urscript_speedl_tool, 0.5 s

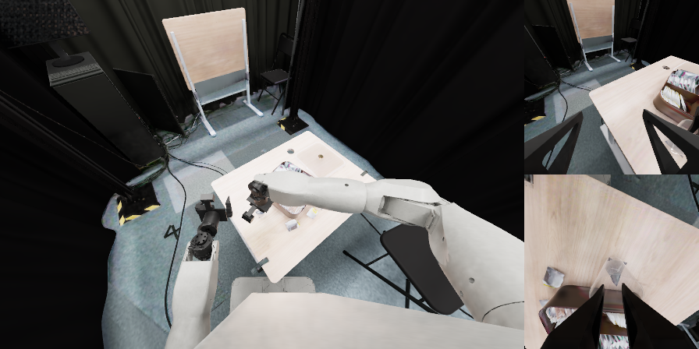R -9 685 284, 1 100 -1, -83 1 56, 27. L -192 600 288, -2 36 93, 100 -2 2, 89. Base. Camera 771, -1 82 57, 100 1 0

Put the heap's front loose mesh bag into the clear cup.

speedl(in_tool([-0.016, -0.098, -0.166, -0.04, 0.00, 0.24]), a=5) # right
rq_move(0) # right
speedl(in_tool([0.000, 0.000, 0.000, 0.00, 0.00, 0.00]), a=5) # left
rq_move(3) # left
set_base([0.000, 0.000, 0.004])
